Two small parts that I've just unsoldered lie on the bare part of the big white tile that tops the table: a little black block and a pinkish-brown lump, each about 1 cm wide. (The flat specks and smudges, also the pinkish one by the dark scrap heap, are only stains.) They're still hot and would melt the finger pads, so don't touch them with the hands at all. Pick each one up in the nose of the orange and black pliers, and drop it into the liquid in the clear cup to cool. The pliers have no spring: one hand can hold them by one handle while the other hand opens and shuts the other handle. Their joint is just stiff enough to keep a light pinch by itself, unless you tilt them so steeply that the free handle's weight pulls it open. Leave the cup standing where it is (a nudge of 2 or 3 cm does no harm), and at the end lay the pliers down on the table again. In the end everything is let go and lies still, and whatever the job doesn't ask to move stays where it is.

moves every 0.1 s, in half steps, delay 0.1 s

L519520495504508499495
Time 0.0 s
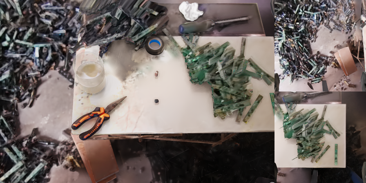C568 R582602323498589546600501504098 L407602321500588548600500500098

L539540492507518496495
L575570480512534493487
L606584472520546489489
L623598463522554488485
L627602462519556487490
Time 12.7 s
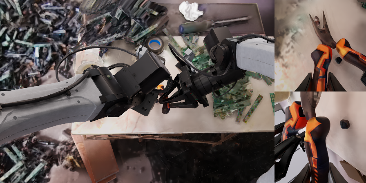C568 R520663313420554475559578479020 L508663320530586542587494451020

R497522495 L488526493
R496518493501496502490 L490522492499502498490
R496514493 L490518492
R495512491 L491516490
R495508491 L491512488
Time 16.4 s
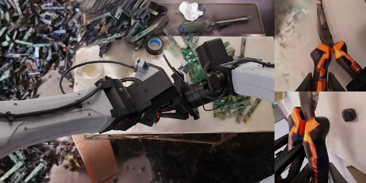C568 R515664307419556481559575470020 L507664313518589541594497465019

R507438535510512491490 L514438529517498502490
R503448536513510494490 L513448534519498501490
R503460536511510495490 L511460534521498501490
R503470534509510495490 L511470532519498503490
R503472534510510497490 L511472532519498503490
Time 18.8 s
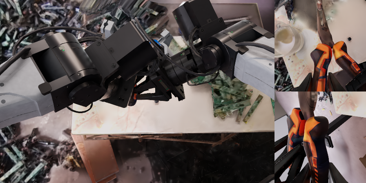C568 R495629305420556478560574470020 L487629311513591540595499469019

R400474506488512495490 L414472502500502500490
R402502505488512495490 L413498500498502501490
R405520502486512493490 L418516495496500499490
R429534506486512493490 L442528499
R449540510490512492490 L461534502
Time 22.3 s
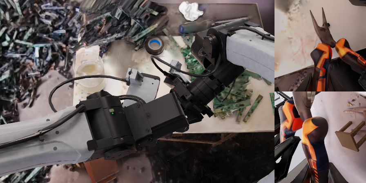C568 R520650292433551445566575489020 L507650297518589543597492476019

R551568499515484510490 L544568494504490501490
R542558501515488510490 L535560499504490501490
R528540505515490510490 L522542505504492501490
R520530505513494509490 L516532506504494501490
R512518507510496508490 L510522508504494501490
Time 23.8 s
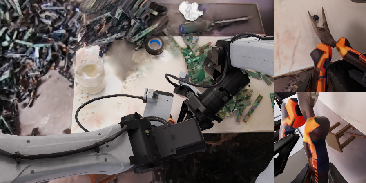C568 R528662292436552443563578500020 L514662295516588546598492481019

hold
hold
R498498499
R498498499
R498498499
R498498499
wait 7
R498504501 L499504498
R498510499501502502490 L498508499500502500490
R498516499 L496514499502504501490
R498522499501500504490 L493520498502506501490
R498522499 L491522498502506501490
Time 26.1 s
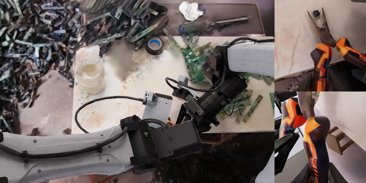C568 R528666291434550444560580500020 L513666295516588545597494478019

R500506500 L494506500
R500506500 L494506500
R500506500 L494506500
R500504500 L494504500
L493502498
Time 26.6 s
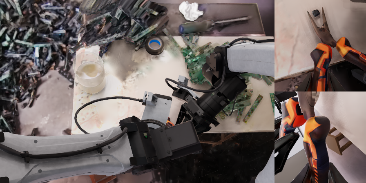C568 R528667291434550444560580500020 L513666295516588546597494478019

L494502500
L494500500
R496500499501506498490 L498500499501496504490
R493500498501512496490 L499498498502490506490
R490496494500518492490 L505498497500482508490
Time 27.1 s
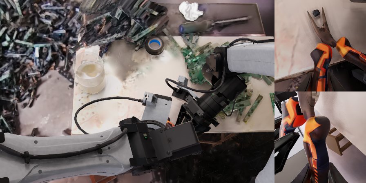C568 R527667291432549446559581499020 L513666295515587546597496477019

R490494494498520486490 L510496497500476506490
R493492496500520484490 L514494498501474504490
R495494495500518484490 L514494496501476502490
R499494496498512484490 L512494499502482499490
R501494496494508485490 L510496499501488498490
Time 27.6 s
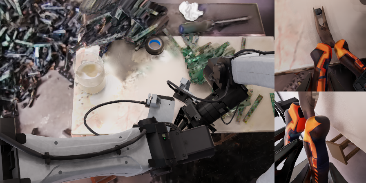C568 R525667291428552455560580496020 L514666294504588547599501489019

R501488498493508488490 L511490501503492497490
R501484498493506488490 L509484502504492499490
R501466498493506488490 L509468502504494499490
R502450499493506489490 L511452501503494497490
R501444504495506489490 L510444506506496498490
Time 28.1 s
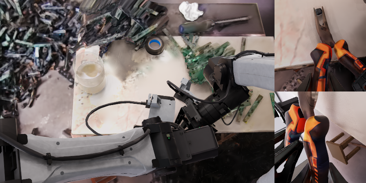C568 R525665290428552454561579495020 L514664293503589545600501491019

R498440507497508490490 L507440511508496498490
R498454507498508492490 L505454511508498498490
R498466507498508492490 L507466511508498498490
R498476507498506492490 L505476511508498498490
R498478507496506493490 L505478511508498498490
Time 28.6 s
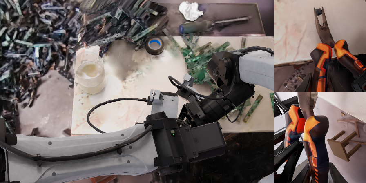C568 R526660290429553454562578495020 L514659293502590544600501492019

R498480507496506493490 L505480511508498498490
R498480507496506493490 L505480511508500498490
R496480507496506493490 L505480511508500498490
R496480507496506493490 L505480511508500498490
R496482507497508495490 L503482512508500500490
R496482507497508495490 L503482510508500500490
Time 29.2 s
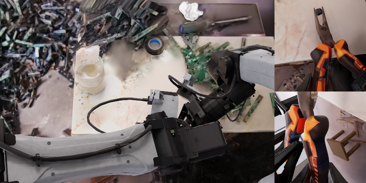C568 R526659290430554454563578495020 L515659293503589545600501493019

R495482505497508495490 L505482509508500500490
R495484505497508495490 L503482510508500500490
R495484505497508495490 L503482510508500500490
R495484505497508495490 L503484510508500500490
R495484505497508495490 L503484510508500500490
R495484505497506495490 L503484510508500500490
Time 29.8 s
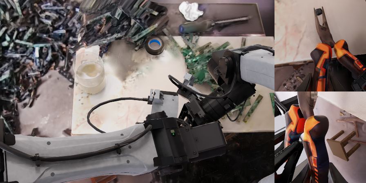C568 R526659290430555455563577495020 L515658293503589545600500493019

R495486505495506497490 L503486510508500500490
R495488505495506497490 L503486510506500500490
R495488505495506497490 L503486510506500500490
R484470509495508497490 L493468512506500500490
R474450511493508498490 L481450515506502500490
R453416517493512498490 L462414520504506501490
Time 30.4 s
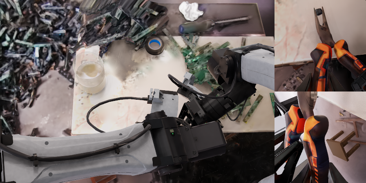C568 R525657290430556455564577495020 L514656294503589545600500493019

R437394521491516498490 L448390524504510501490
R426382524489518499490 L439380527502514499490
R422384525487520497490 L437382527499514498490
R410398528484522496490 L427396530498516499490
R402410530484522496490 L417408530498516499490
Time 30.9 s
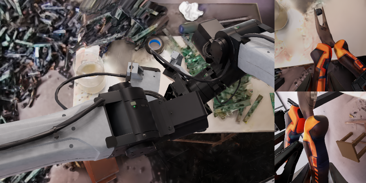C568 R511636295428554458563577492020 L499636298504590544599501488019

R389436534482524494490 L406432535498518499490
R381458534481524493490 L398454536495518497490
R378486532477522492490 L393482533493518496490
R381506534477522492490 L397500532493516496490
R404524530479518491490 L421516523495514495490
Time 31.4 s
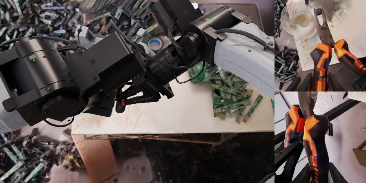C568 R487629302423552464560578483020 L476628306507592540598502479019

R428532523481516493490 L444524517497512497490
R455530516485514491490 L472520510501508496490
R472524512488512493490 L485514506501506496490
R484516509490510492490 L496504501
R487512506490508494490
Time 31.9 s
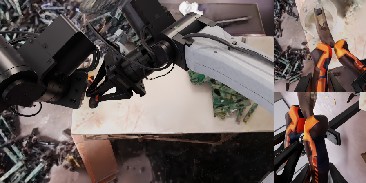C568 R479633304422552465561576478020 L468632309510592537597499475019

R489512505491508496490
R489510505491508496490
R491512505491506496490
R491510505491506496490 L501498498
R491510505491506496490 L501498498
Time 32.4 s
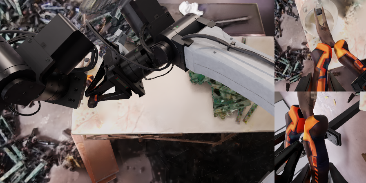C568 R478633304422552466561576477020 L468633309510593537597499475019

R491510505491506496490 L501498498
R493510504491502498490 L499498498503504497490
R495512505492498500490 L496498499502508493490
R498510507493492504490 L492498500502514491490
R500506508496486507490 L490492503502518491490
R499502511501484510490 L490488503504522493490
R499504513505484511490 L488486503507522494490
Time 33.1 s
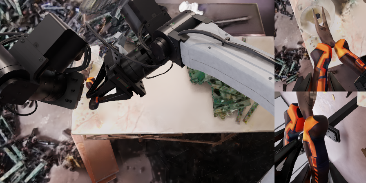C568 R479634304424550459562575476020 L468634309517593533595493470019

R508500508517496508490 L504482501517522495490
R518498506526508503490 L520478499528524495490
R548520502542526493490 L554496502542528493490
R577534500552540484490 L587512500553534488490
R584568505550542478523 L593546500549530489490
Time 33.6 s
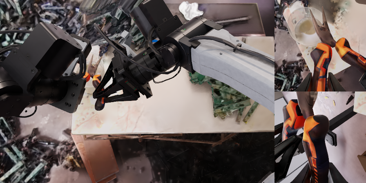C568 R486636304421555475560579484020 L475636311528583548589496455019

R577592509544538478523 L581572499541524491490
R589602516533534477515 L552598501529514501490
R612610526525536471500 L530620504521508509490
R618548533522528473500 L522618506517504510490
R617490535521520478500 L520610507517502508490
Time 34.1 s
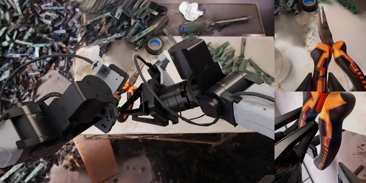C568 R502648300422562494562577487042 L493655312545567559581497442019

R617456543530514473500 L514600507514502507490
R614438556539508469500 L508592506512500507490
R620434569549504458500 L497572505508500508490
R630440577552502447500 L493552504508500508490
R628454576551500443500 L491528505508498506490
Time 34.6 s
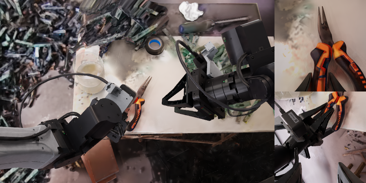C568 R524633303431573504572568487042 L497674313547564561579500439019

R622464571549500442500 L493516504507498504490
R603482560540500448500 L490508503505496505490
R590494549531502452500 L488508501504496507490
R568506538519502462500 L486508502502496508490
R551512530513504470500 L486508502502496508490
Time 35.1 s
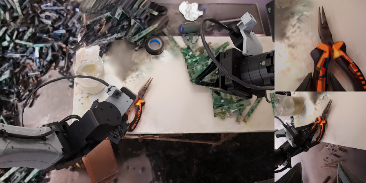C568 R538625310445582518583556501042 L497674313548562562579500439019

R540516527510504475500 L488508501502496508490
R538520525506506478500 L488508501502496508490
R535520524506508478500 L488508501502496508490
R535518524505508478500 L488508501502498508490
R530516521505506480500 L488508501502498506490
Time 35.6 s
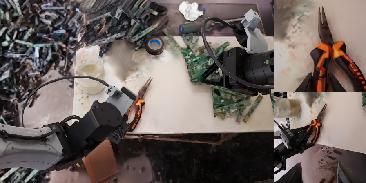C568 R540625311448583519585552502042 L497674313548562563579500439019

R526512518504506484500 L488508501502498506490
R518508512505504488500 L488508501502498506490
R512504507502504493500 L488508501502498506490
R507502502 L488508501
L488508501
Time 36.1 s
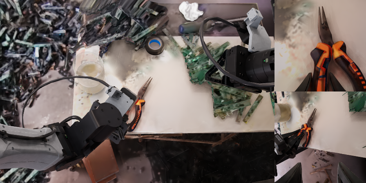C568 R543627313455586522589546501042 L497674313547561563580501439019

L488508501
L490508501500500506515
L490508501500500506515
L490506501501500504513
L499504498
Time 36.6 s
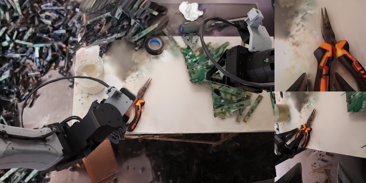C568 R543627313455587522589546501042 L496675313545562564580504440033

L499504496
L501504496
L500492494
L500482492
L496458486
L496436486
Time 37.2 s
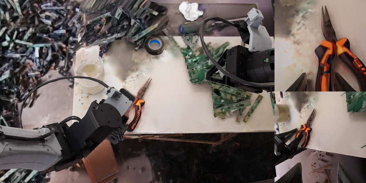C568 R543627313455587522589546501042 L494675312543565563580505440033

L501410489502500491500
L506392492505500488500
L515386494506500484500
L523380500509498481500
L528388505509498479500
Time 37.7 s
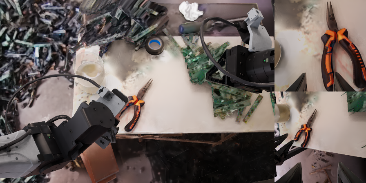C568 R543627313455586522589546501042 L489664307540569560578508438034

L527400507509496479500
L525422510507496480500
L528434511507496481500
L526442512506496482500
L526444512507496481500
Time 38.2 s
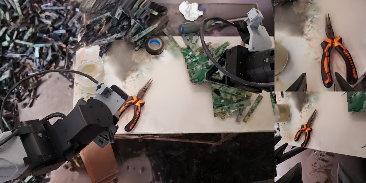C568 R543627313455586522589546501042 L489659307541568561578508439034

L526444512507496481500
L526444512506498482500
L523452510506498484500
L514470507504498491500
L507490502
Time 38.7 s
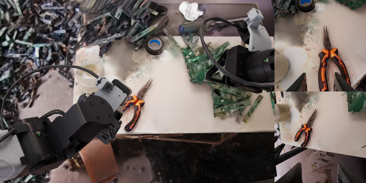C568 R543627313455586522589546501042 L492653308545563563580504440034

L502496501
hold
hold
hold
hold
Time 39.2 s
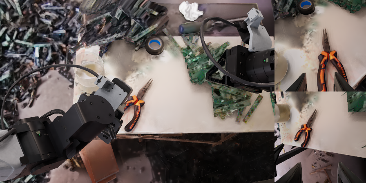C568 R543627313455586522589546501042 L492652309545563564580504440034

hold
hold
hold
hold
hold
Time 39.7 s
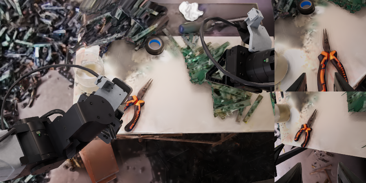C568 R543627313455586522589546501042 L492652309545563564580504440034

hold
hold
hold
hold
hold
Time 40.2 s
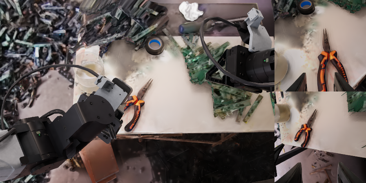C568 R543627313455586522589546501042 L492652309545563564580504440034

done
